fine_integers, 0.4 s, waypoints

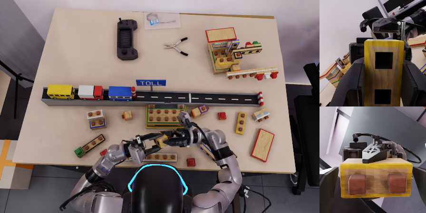R 222 -3 192, -19 92 35, 41 40 -82, 81. L 216 -4 197, 32 -94 12, -77 -33 -55, 31. Camera 49 -6 985, 34 2 -94, 6 -100 0
22154,-289,19207,-11446,-4197,-2570,8085,21619,-425,19726,11079,-14351,19325,3126

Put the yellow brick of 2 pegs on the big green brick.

22035,-88,19391,-11418,-4216,-2570,3981,21611,-419,19728,11072,-14357,19331,0
